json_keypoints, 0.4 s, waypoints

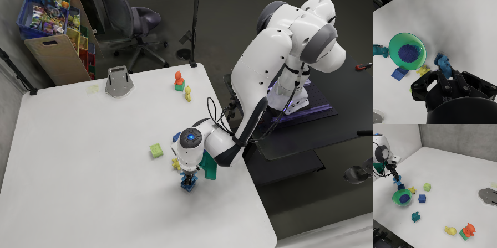R 582 266 148, -1 1 -100, 41 91 0, 30. Camera 679 550 1040, -15 -52 -84, -96 27 0
{"arm": {"points": [582.8, 265.3, 267.7, 571.7, 243.7, 147.6, 591.8, 288.9, 147.8]}}

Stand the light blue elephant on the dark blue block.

{"arm": {"points": [588.4, 267.3, 260.9, 584.1, 256.9, 141.0, 592.5, 275.2, 140.8]}}
